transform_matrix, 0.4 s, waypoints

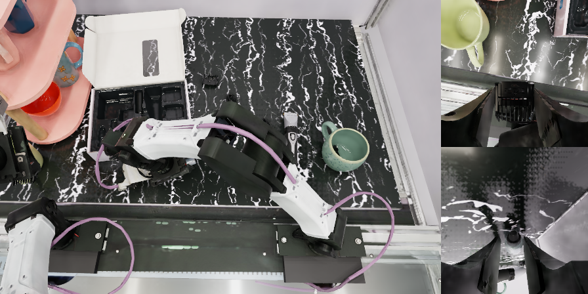R 197 29 13, 23 -17 -96, 92 37 15, 26. L 117 352 167, 56 11 -82, 19 -98 0, 46. Camera -103 -67 724, 45 0 -90, 2 -100 1
right matrix: -0.329 0.917 0.226 0.197 0.914 0.370 -0.169 0.029 -0.238 0.150 -0.959 0.013; gripper: 0.026
left matrix: 0.808 0.186 0.559 0.117 0.152 -0.983 0.106 0.352 0.569 -0.001 -0.822 0.167; gripper: 0.046

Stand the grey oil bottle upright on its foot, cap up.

right matrix: -0.313 0.923 0.223 0.202 0.919 0.354 -0.173 0.026 -0.239 0.150 -0.959 0.009; gripper: 0.017
left gripper: 0.000
